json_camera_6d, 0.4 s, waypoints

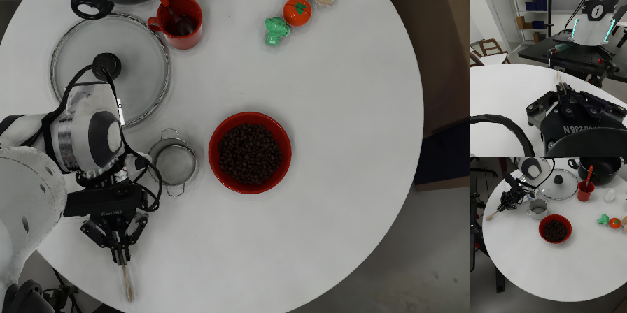R -219 196 923, 10 94 32, -99 12 -3, 5. Camera 979, 1 -12 -99
{"arm": {"position": [-0.219, 0.196, 0.923], "rotation": [0.071, 0.318, -0.945, -0.992, 0.118, -0.034], "gripper": 0.005}}

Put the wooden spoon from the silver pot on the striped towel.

{"arm": {"position": [-0.217, 0.198, 0.928], "rotation": [0.063, 0.272, -0.960, -0.992, 0.119, -0.031], "gripper": 0.000}}
